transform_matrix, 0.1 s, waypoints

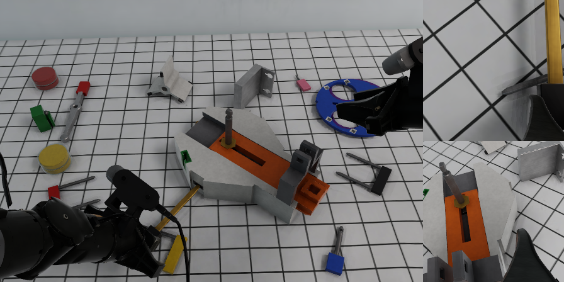R 409 -153 180, 56 63 -53, 65 -74 -19, 41. L 277 158 29, 40 -33 -85, -64 -77 0, 24. Camera 17 48 581, 64 1 -77, -1 -100 -2
right matrix: 0.515 0.650 0.559 0.409 0.238 -0.735 0.635 -0.153 0.823 -0.193 -0.533 0.180; gripper: 0.041
left matrix: 0.652 -0.641 0.404 0.277 -0.548 -0.767 -0.333 0.158 0.523 -0.005 -0.852 0.029; gripper: 0.024

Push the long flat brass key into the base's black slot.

right matrix: 0.514 0.653 0.557 0.409 0.242 -0.733 0.636 -0.153 0.823 -0.192 -0.535 0.180
left matrix: 0.662 -0.636 0.396 0.283 -0.546 -0.772 -0.326 0.153 0.513 0.000 -0.858 0.029; gripper: 0.020
